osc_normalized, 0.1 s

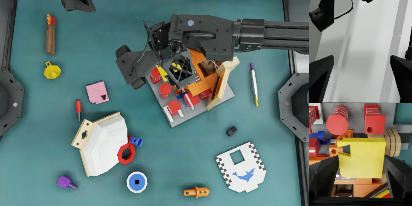R 74 -40 134, 2 1 -100, 89 46 3, 53. L 183 130 285, -71 -62 33, 55 -21 81, 67. Camera -158 14 784, 21 -3 -98, 0 -100 3

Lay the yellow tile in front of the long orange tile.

[-0.001, -0.003, -0.011, 0.000, 0.000, 0.000, 0.65, -0.002, -0.002, 0.000, 0.000, 0.000, 0.000, -0.87]
